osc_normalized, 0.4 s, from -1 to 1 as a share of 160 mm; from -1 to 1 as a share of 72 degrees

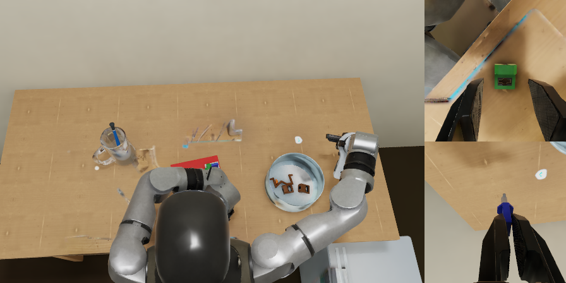R 311 -396 152, 39 -10 -91, 25 97 1, 6. L 123 -19 50, -23 25 -94, 74 68 0, 41. Camera -42 -15 1046, 39 -3 -92, -4 -100 1

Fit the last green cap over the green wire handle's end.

[0.000, 0.000, 0.000, 0.000, 0.000, 0.000, 1.00, 0.004, 0.023, -0.129, 0.001, -0.002, -0.001, 0.03]
